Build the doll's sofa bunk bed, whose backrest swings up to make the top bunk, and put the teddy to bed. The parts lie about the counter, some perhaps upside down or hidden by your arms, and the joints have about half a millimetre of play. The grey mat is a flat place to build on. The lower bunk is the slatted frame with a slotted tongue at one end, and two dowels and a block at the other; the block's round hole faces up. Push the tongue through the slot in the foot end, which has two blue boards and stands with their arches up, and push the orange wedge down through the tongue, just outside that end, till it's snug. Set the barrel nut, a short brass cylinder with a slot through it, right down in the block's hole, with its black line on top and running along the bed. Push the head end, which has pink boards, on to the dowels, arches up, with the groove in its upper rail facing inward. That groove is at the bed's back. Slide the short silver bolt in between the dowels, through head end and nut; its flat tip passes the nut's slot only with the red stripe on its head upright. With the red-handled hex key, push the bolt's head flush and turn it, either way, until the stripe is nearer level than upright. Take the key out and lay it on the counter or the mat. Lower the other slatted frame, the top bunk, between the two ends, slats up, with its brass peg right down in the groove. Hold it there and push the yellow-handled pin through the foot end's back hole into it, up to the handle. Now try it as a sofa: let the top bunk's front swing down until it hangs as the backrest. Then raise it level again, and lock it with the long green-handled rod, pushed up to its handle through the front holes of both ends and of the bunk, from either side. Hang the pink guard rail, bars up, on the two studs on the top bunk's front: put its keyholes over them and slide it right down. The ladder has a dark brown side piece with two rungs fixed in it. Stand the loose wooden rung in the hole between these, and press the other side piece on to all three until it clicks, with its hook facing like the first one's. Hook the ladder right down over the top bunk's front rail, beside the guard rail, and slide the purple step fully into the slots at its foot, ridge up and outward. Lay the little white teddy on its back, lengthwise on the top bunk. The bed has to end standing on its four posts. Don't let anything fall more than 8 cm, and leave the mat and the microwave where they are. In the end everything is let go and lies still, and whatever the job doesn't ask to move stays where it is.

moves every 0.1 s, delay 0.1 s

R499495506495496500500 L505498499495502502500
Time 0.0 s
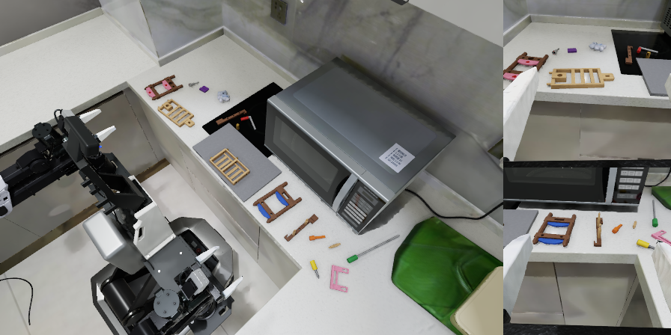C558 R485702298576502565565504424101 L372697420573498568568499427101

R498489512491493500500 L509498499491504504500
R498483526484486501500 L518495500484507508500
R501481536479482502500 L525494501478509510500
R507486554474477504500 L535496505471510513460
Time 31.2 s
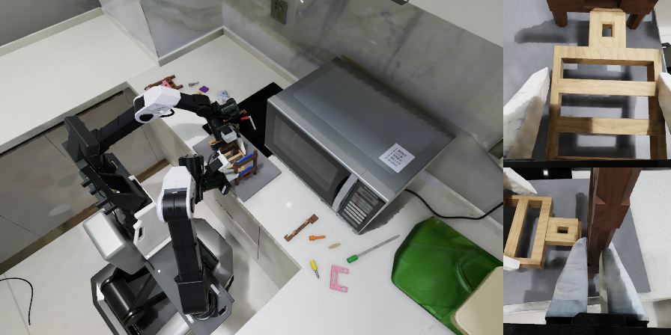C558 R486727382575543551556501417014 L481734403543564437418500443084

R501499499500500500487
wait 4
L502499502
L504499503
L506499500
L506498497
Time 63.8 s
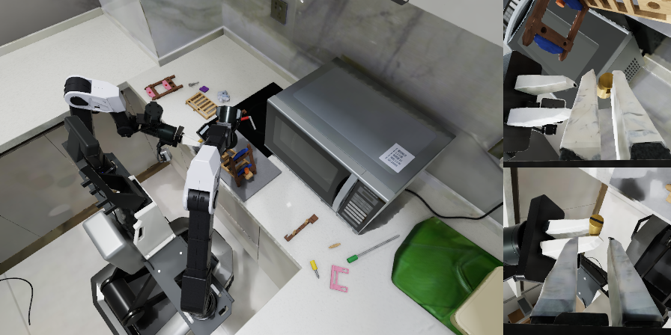C558 R456708405451570552560571462026 L451715409592537486490556582014

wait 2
R497506504
R495511507499501501500
R494512507
R493512505
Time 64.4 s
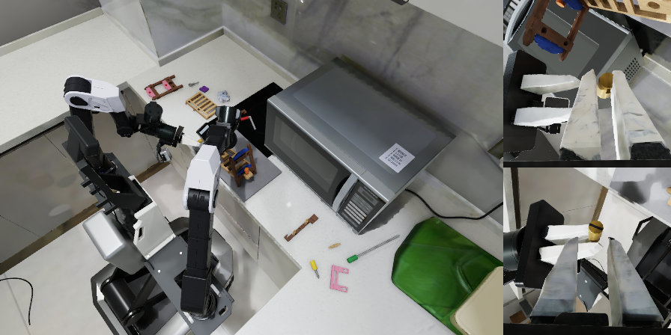C558 R455710407451570552559571461026 L451715409592537486490556582014

R494510505
R494508504500500501500
R495506503
R496506502
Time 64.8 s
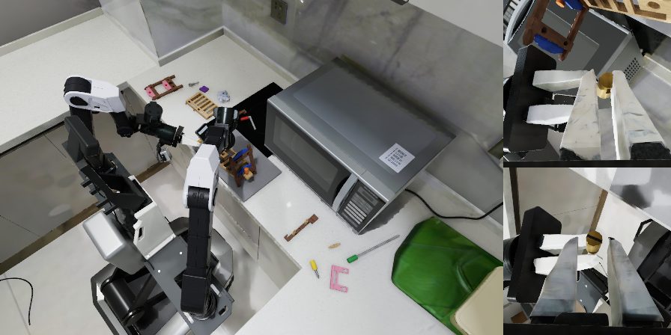C558 R454713409451569552558571460026 L451715409592537486490556582014

R495505503
R494506504
R495506504
R496504502
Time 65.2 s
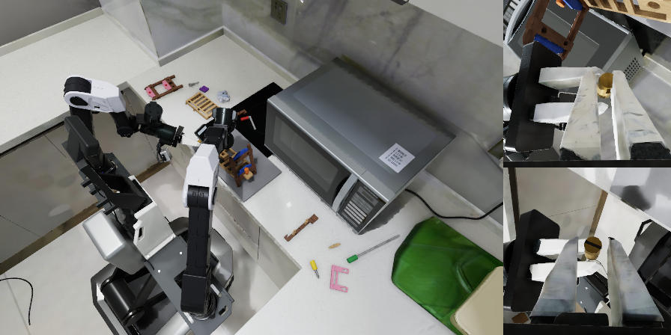C558 R453715410450569552558571460026 L451715409592537486490556583014

R498501501
R499499501501500500473
R499498501501500500473
R500500500500500499486
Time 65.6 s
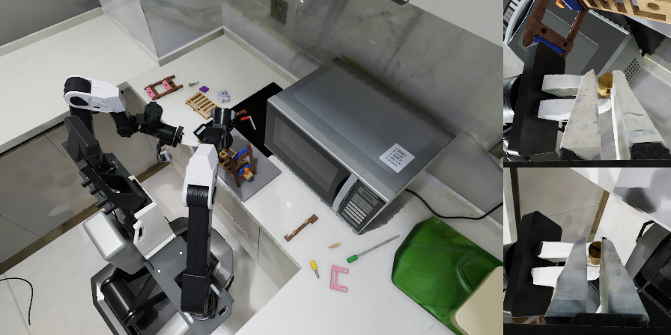C558 R452715411450569552558572461014 L451716409592537486490556583014

R501500499500500499487
R501500500500500499487
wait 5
L500500501500500500514
L500500500500500500512
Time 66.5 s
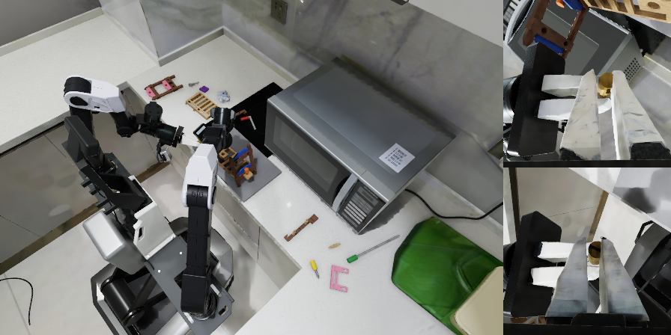C558 R452715411450569552558571461014 L451715409592537486490556583014

L501500500500500500509
R499498501
hold
hold
hold
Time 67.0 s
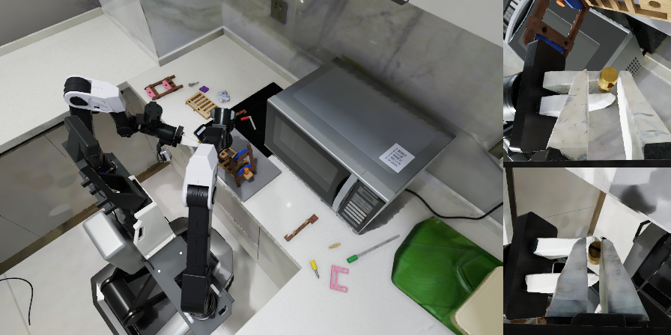C558 R452715411451570552558571460014 L451715409592536486491556583024

hold
L491497502
L482494503
L471491508497498501500
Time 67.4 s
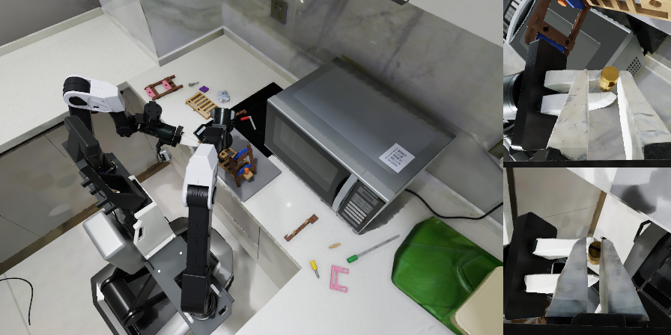C558 R452715411451570552558571460014 L449714409592536486492555583024

L465492511494495502500
R502502500502500495490 L468499524486487504500
R504504501505499490490 L472506533479481506500
R506507501507498484490 L475512541475477507507
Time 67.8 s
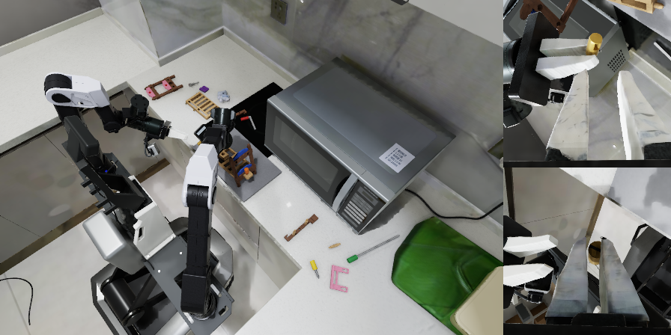C558 R453716411454571554561569462014 L439712416592537491481566573024

R507507502509498480490 L475511544473475507507
R509510502510498474490 L475512545473474506500
R510512502511498470490 L476511545473473504500
R509513502511498468490 L479509545474473502500
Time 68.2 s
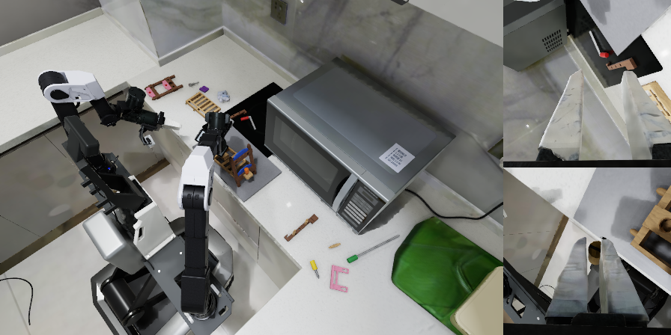C558 R459721413477575562582549470014 L429718432588547505454583531030

R509514502511499468490 L479510545474473502500
R509516502509500468490 L479510545475472501500
R510519502506501469490 L479509545475472500500
R507518502504502474490 L479509545475472499500
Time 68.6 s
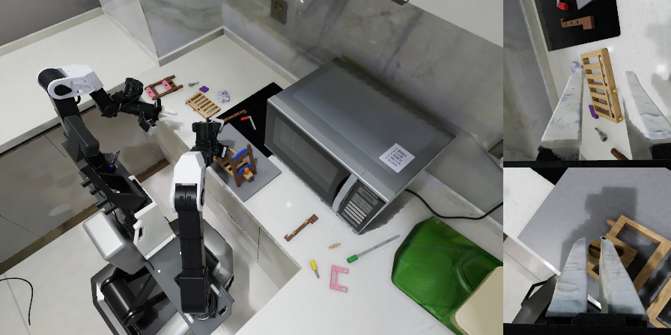C558 R466726415512569572596509474014 L420723447582555519449583480030

R505520501503502479490 L479509546475471498500
R503520499501501486490 L478509546476471497500
R502520498500500491490 L478509546477471496500
R501514498499500496490 L477509545477471495500
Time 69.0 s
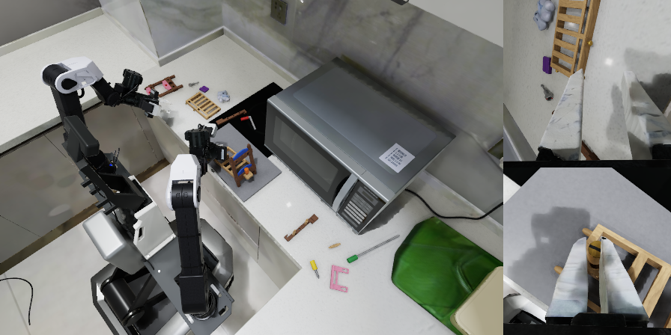C558 R469731416531559574595485472014 L412727463573562529468568434030

R499508498 L477509545477471495500
R498503499 L477510545478470494500
R498501499 L478509545479470494500
R498500499 L478510544479470494500
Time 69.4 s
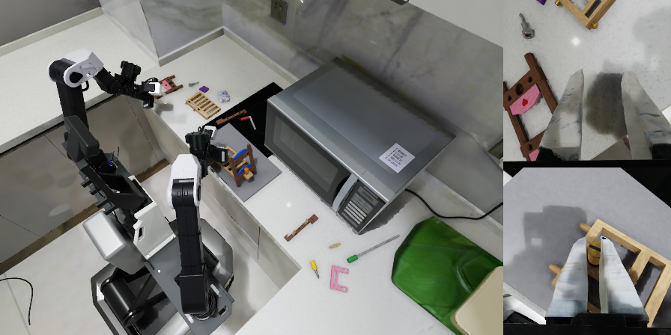C558 R469734415532559574595483472014 L404731479564568535506541409030

L478509544479470493500
L480508541482473493500
L482507537485475494500
L487505527490482496500
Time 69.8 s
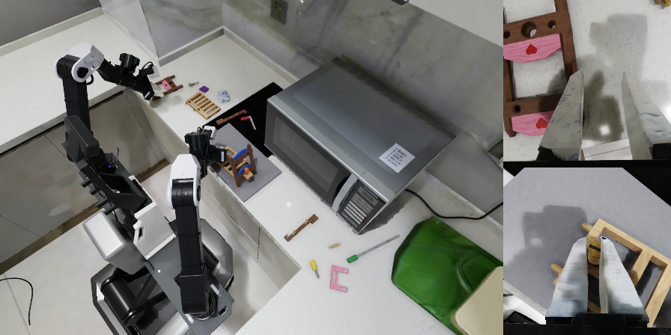C558 R469734415532559574595483472014 L397735494556574538545511411030

L492503519493488498500
L495501512496493499500
L497500509498497499500
L498499505
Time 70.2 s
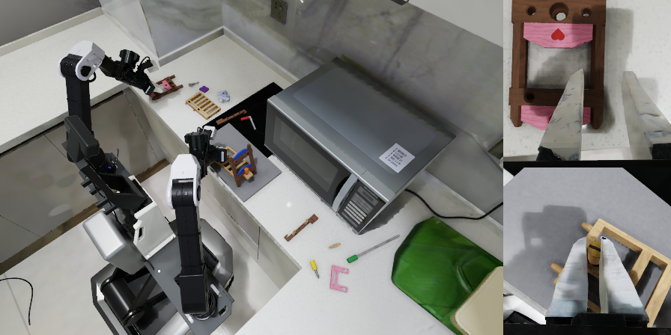C558 R469734415532559574595483472014 L394736500552576538558501418030

L499499503
L500499502
L500499502
L500499502
L500499502
hold
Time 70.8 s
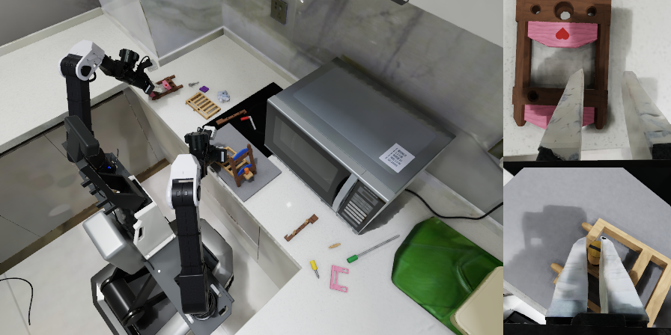C558 R469734415532559574595483472014 L394736500552576538559501419030

hold
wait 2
R500499500501503500490
R500497501502506501490
R499497501502507500490
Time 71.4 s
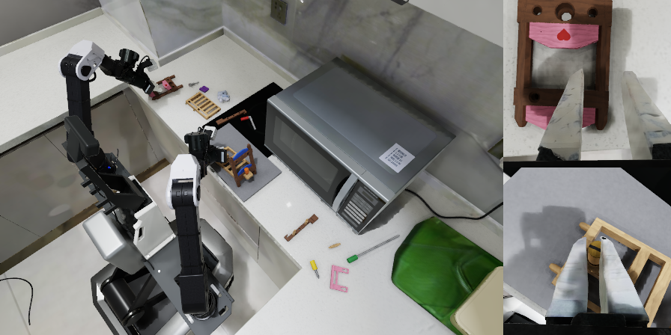C558 R469734415536559572593483468014 L394736501552576539559501419030

R499496502502506500490
R499497503502506500490
R500498503502506500490
R499502502501503500490
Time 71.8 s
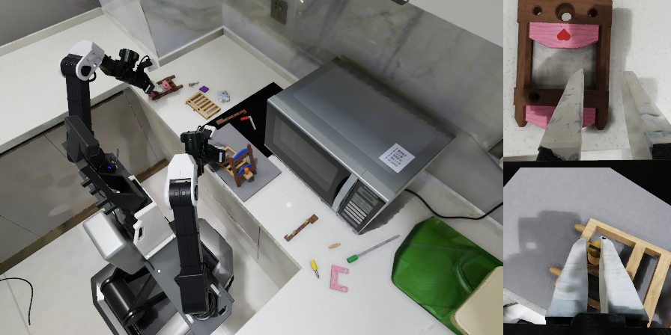C558 R470732415542557571590484459014 L394736501552576539559501419030

R500505500
R500504500
R500502501
hold
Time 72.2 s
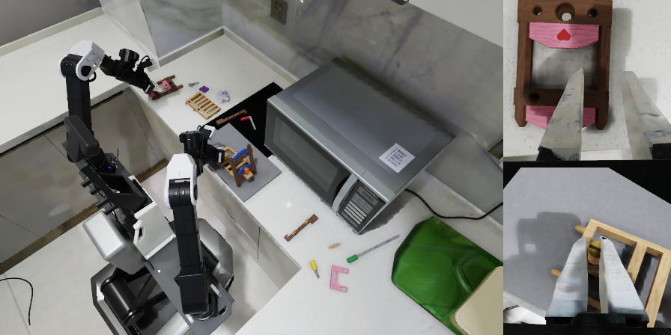C558 R469733415543557570589484458014 L394736501552576539559501419030

hold
hold
hold
hold
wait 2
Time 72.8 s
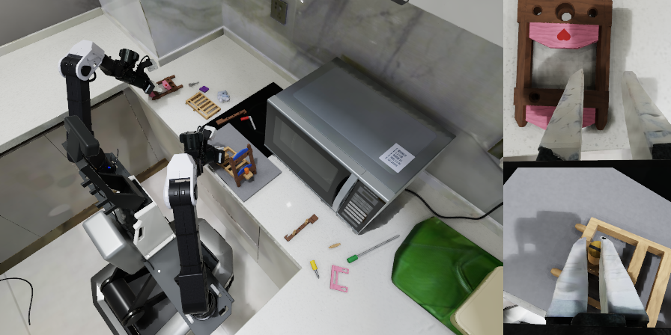C558 R469733415543557570589484458014 L394736501552576539559501419030

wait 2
R501500500
R501500501
R502502500
R502504499
R502504499
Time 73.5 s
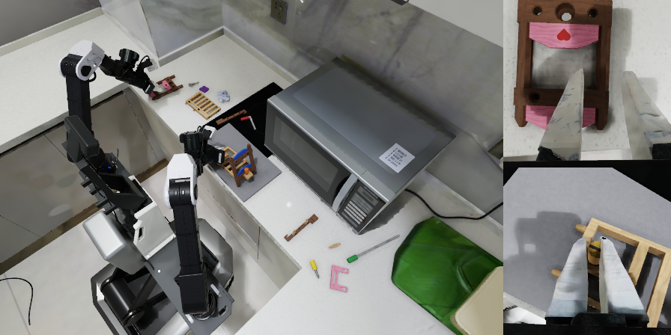C558 R469733415543557570589485458014 L394736501552576539559501419030

R502505498
R503507498
R503508498
R503509498
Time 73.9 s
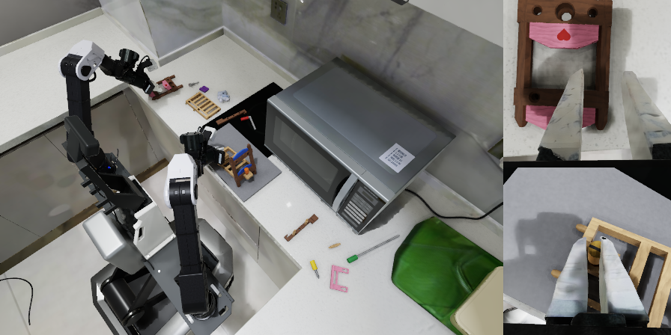C558 R470735415543556571589485458014 L394736501552576539559501419030

R503510498
R502510497
R502511497
R502508497
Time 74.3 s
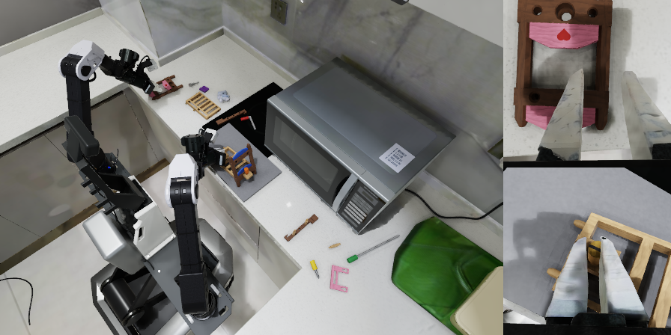C558 R470737415543556571589485457014 L394736501552576539559501419030

R502505498
R501502499
R501501499
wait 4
R501500500499500500514 L502507501
R501501500499500500513 L505514501
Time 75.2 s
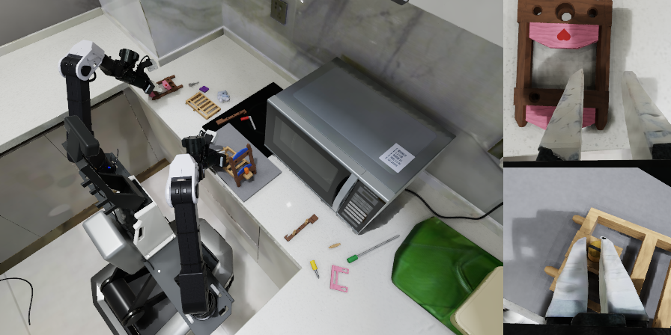C558 R470739414543557570589485458014 L394736501552576539559501419030

R501500500500500500510 L506520501
L506521499
R497496496 L505519499
R493492491 L506516499
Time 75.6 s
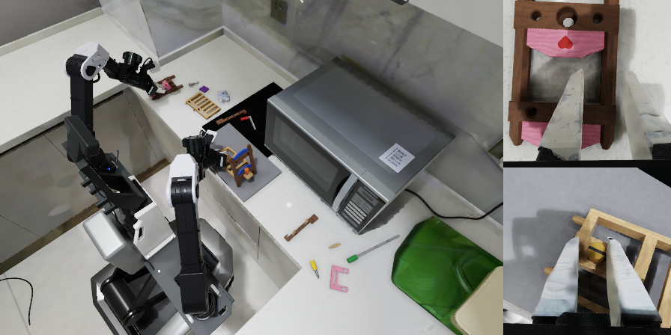C558 R471739414543557570589485458025 L396741503553575540559501419030

R492488489 L505511500
R490486491 L505509500
R492485494 L504506502
R493487495 L504504502
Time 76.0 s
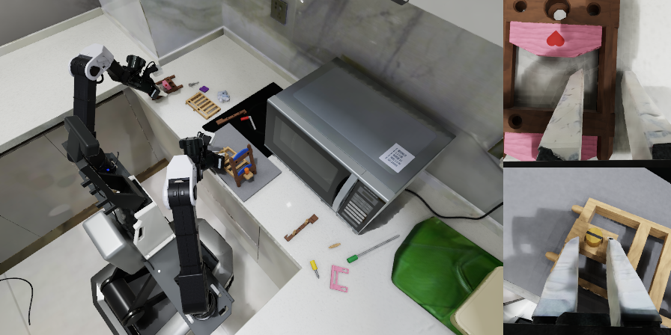C558 R469736411543558569589484458025 L397745503553576538559500419030

R494488496 L503502502
R494489496 L502501501
R494489497
R494489497
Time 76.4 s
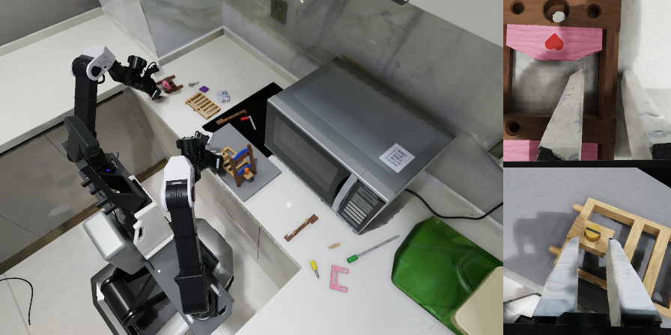C558 R468733409543558569589484458025 L398746503553576538559500419030

R495491498
R496494499 L501500500501500500470
R497497500 L501500500500500500470
R497498500 L500501499500500500483
